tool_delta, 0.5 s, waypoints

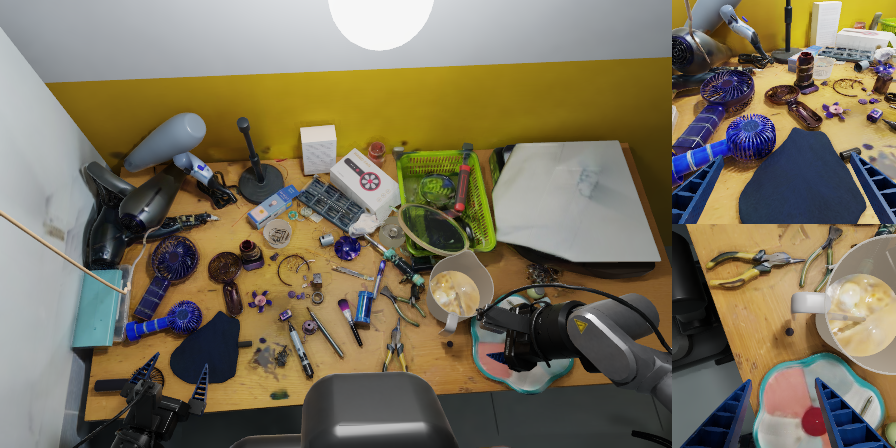R 328 948 194, -32 94 10, 26 -1 97, 52. L -306 1007 157, 21 28 93, 97 0 -22, 101. Camera 1111, 1 90 43, 100 -1 0

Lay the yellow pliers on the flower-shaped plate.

R510451476507488478501
